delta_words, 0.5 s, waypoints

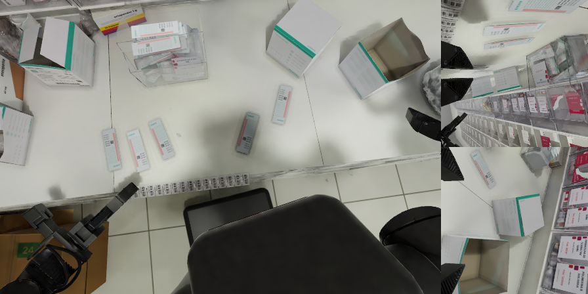R 434 495 209, -47 57 67, 81 -1 58, 103. L -227 617 7, 69 7 72, 23 -97 -12, 12. Camera 695, 0 98 19, 100 0 0

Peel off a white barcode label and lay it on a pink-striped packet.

L left 63 down 29 near 51 tipnear 17 ccw 15 tipright 4 close 1
